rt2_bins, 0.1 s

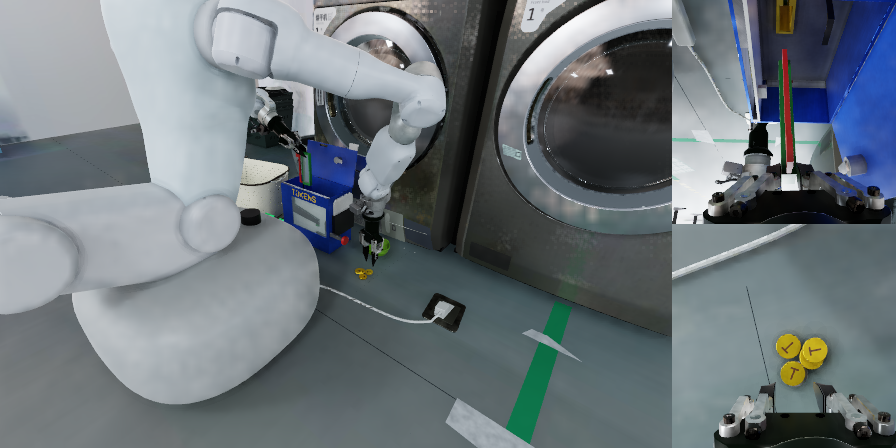R 399 -227 56, 0 0 -100, 27 96 0, 36. L 451 117 353, 1 -85 -52, 100 4 -4, 13. Camera -395 -740 728, 67 56 -49, 64 -77 0

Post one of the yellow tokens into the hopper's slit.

0 128 128 128 128 128 128 160 131 123 133 123 147 145 255
